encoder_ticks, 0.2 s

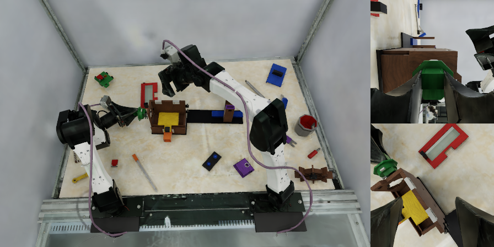R joints 40 119 115 -33 -13 -1, 422 85 222, 46 67 -58, 75 -64 -14, 75. L joints 17 125 41 84 71 -91, 386 246 104, 60 -80 0, 1 1 100, 27. Camera -194 7 963, 51 2 -86, -2 -100 -4
2500,3402,3352,1672,1903,2038,75,2242,3470,2510,3001,2851,1012,27

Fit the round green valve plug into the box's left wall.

2500,3402,3352,1672,1903,2038,75,2232,3466,2508,2999,2841,1012,0
